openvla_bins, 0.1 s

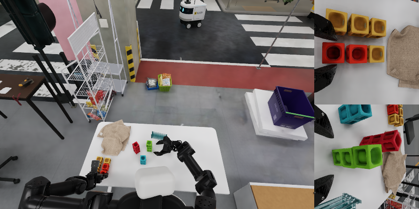R -24 389 1369, -78 23 58, 26 -73 63, 77. L -434 555 1239, 2 20 98, 100 7 -4, 51. Camera 1335, 1 -66 -75

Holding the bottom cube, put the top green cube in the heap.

128 128 128 128 128 128 216 128 128 128 128 128 128 164
